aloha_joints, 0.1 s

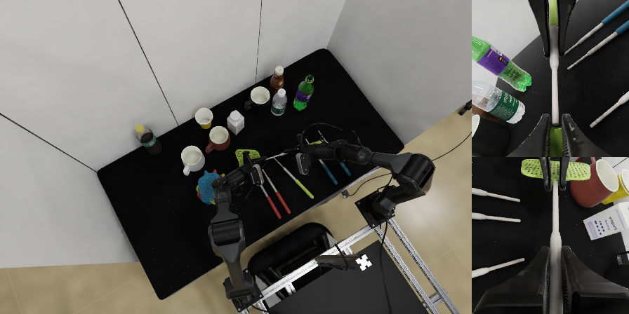R joints 22 91 -40 -73 -23 7, 332 -93 146, 52 61 -60, 81 -13 58, 8. L joints -20 116 -62 82 -56 2, 356 -1 133, 15 -92 -35, -77 11 -63, 9. Camera 85 254 1362, 26 -13 -96, -49 -87 -1
[-0.344, 2.020, -1.080, 1.431, -0.975, 0.030, 0.09, 0.382, 1.596, -0.693, -1.282, -0.403, 0.126, 0.08]

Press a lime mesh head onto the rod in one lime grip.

[-0.345, 2.001, -1.063, 1.431, -0.980, 0.022, 0.00, 0.382, 1.596, -0.693, -1.281, -0.403, 0.126, 0.00]
